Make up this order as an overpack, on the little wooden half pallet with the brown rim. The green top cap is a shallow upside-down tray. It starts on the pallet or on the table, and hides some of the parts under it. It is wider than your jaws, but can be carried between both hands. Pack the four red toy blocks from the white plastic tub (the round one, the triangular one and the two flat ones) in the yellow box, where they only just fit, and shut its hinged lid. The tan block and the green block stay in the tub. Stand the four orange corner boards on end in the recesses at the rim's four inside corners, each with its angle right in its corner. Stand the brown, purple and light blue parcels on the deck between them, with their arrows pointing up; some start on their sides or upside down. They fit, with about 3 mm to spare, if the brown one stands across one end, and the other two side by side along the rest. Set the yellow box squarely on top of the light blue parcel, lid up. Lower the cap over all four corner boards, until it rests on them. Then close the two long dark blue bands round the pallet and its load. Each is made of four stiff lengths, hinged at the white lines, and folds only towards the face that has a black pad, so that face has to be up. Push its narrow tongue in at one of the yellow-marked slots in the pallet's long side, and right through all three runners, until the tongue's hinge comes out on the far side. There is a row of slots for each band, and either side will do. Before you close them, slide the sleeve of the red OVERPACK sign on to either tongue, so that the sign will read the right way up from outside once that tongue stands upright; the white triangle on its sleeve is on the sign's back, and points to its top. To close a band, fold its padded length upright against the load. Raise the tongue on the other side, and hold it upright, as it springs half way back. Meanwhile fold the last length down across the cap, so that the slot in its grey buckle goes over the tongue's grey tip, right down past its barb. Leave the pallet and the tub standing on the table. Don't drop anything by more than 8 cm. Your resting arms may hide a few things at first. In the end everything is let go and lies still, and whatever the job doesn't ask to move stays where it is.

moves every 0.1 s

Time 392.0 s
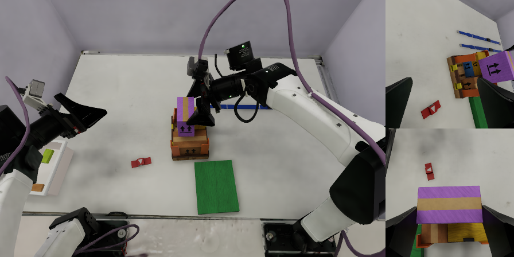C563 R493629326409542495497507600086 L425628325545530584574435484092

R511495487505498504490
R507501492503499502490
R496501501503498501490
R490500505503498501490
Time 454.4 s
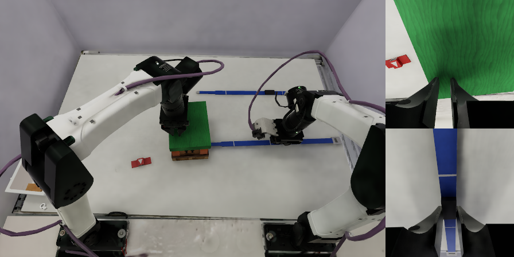C563 R580674321492600498497501600019 L483648320502599517600499494014

R493499500497501501500 L489535497494498512500
R492499500497501501500 L489536497494498512500
R491499501 L489536498494498511500
R489499501 L489536497493498512500
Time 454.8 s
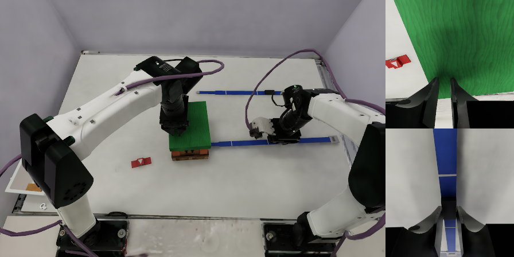C563 R577674322492600497496502600019 L483648320502599517600499494014

R490499501 L489536497493498512500
R490499501498501501500 L489536497493498512500
R490500501 L489536497493498512500
R489500502 L489536497493498512500
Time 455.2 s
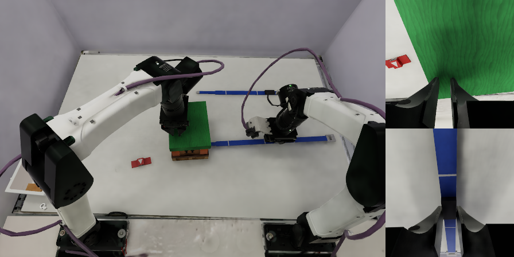C563 R575674322492600497495502600019 L483648320502599517600499494014

R489500502 L489536497493498511500
R489499502 L489535497493498511500
R490499502499502501500 L489536497493498511500
R490499501 L489536497493498512500
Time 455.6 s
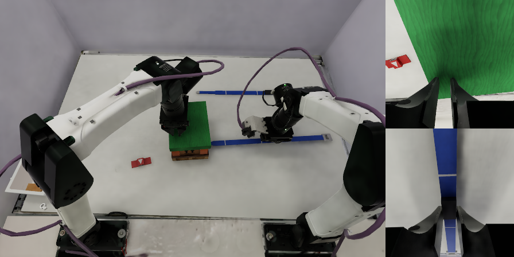C563 R572674323492600497495502600019 L483648320502599517600499494014

R490500501 L489536497493498512500
R489500502500502502500 L489536497493498512500
R489499503 L489535497493498511500
R488499503 L489536497493498511500
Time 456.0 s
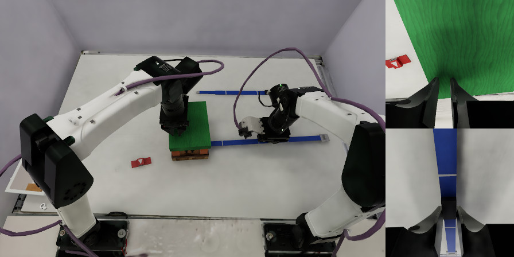C563 R569674323492600497495503600019 L483648320502599517600499494014

R490499504 L489536497493498511500
R489499505 L489536497493498512500
R489499506 L489536496493498512500
R488500505501502502500 L489536496493498512500
